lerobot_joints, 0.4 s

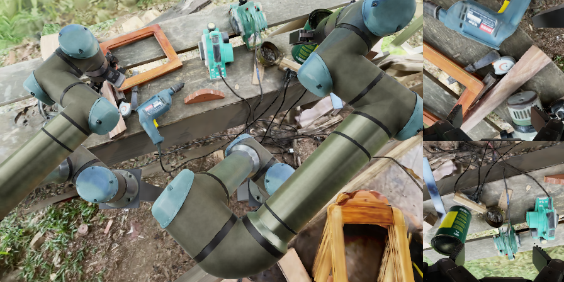R joints 45 -127 111 -96 -70 -41, 379 -360 426, 49 1 -87, -2 100 0, 88. L joints 52 -120 125 -98 -73 -99, 356 293 250, 20 20 -96, -87 48 -8, 88. Camera -73 -66 1007, 26 -1 -96, -2 -100 1
{"right_j1.pos": 44.9, "right_j2.pos": -126.9, "right_j3.pos": 110.7, "right_j4.pos": -96.2, "right_j5.pos": -69.5, "right_j6.pos": -41.1, "right_grip.pos": 100, "left_j1.pos": 51.5, "left_j2.pos": -119.9, "left_j3.pos": 125.4, "left_j4.pos": -98.1, "left_j5.pos": -73.2, "left_j6.pos": -98.8, "left_grip.pos": 100}

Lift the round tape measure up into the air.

{"right_j1.pos": 44.9, "right_j2.pos": -126.9, "right_j3.pos": 110.7, "right_j4.pos": -96.2, "right_j5.pos": -69.5, "right_j6.pos": -41.1, "right_grip.pos": 100, "left_j1.pos": 54.8, "left_j2.pos": -106.7, "left_j3.pos": 132.7, "left_j4.pos": -110.9, "left_j5.pos": -80.4, "left_j6.pos": -125.0, "left_grip.pos": 100}
